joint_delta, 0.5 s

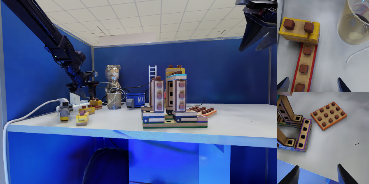R joints -4 40 46 -45 -11 -10, 249 -289 213, 75 13 -65, 18 -98 1, 45. L joints -7 127 100 -22 7 6, 579 226 79, 62 -20 -76, -25 -97 4, 56. Camera -54 -23 124, 100 1 -4, 1 -100 -1

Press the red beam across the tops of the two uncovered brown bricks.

R497502493516488497501 L500551558473470496501
